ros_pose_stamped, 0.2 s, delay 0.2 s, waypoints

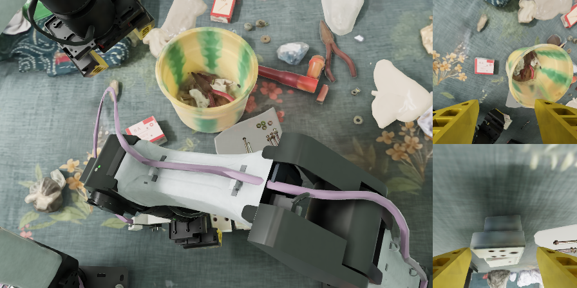R 125 19 51, 4 -44 -89, 100 8 1, 66. L 310 148 254, 21 -8 -97, 62 -76 20, 58. Camera -6 -7 690, 37 4 -93, 3 -100 -3
right_pose: {position: {x: 0.1247, y: 0.0194, z: 0.0512}, orientation: {x: 0.661, y: 0.715, z: -0.153, w: 0.171}}
right_gripper: {position: 0.0665}
left_pose: {position: {x: 0.3099, y: 0.1484, z: 0.2537}, orientation: {x: 0.934, y: 0.337, z: 0.088, w: 0.076}}
left_gripper: {position: 0.0579}

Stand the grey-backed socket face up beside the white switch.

right_pose: {position: {x: 0.1230, y: 0.0141, z: 0.0876}, orientation: {x: 0.675, y: 0.730, z: -0.072, w: 0.081}}
right_gripper: {position: 0.0675}
left_pose: {position: {x: 0.3099, y: 0.1483, z: 0.2534}, orientation: {x: 0.933, y: 0.340, z: 0.090, w: 0.077}}
left_gripper: {position: 0.0589}
